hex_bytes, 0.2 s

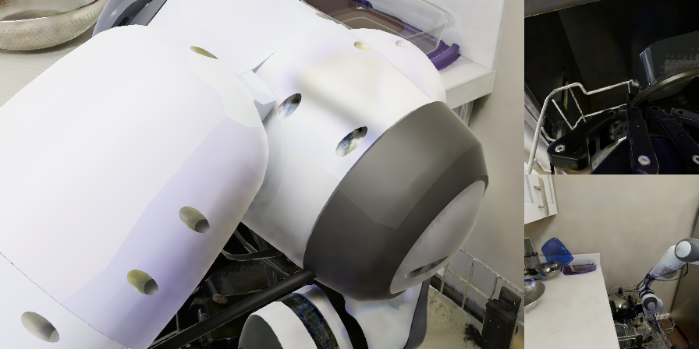R -67 748 753, -46 33 82, 89 17 43, 5. Camera 568, 0 57 82, 100 0 0

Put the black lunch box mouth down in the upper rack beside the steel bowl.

7F98008027F87EE7E9FF3
